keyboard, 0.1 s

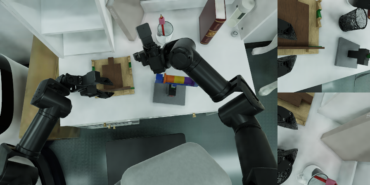R 20 876 376, -17 85 50, 92 -4 39, 47. L -130 937 211, 64 76 8, 12 0 -99, 36. Camera 1003, 0 98 20, 100 0 0

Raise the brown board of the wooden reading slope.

L> d1 f1 x1
